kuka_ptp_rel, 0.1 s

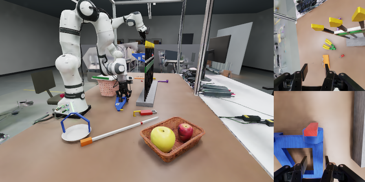R joints 18 10 13 -158 -41 164 -11, 305 -319 26, 8 -13 -99, 99 -12 10, 46. L joints 34 -40 -55 -112 4 92 -4, 409 375 519, 20 56 -81, -9 -81 -58, 46. Camera 556 -1301 454, -14 94 -32, 99 14 0

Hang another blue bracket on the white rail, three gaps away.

R: PTP_REL {A1 0.09, A2 -0.01, A3 -0.04, A4 0.05, A5 0.55, A6 -0.04, A7 -0.62}
R: GRIP(5.1)
L: GRIP(46.0)
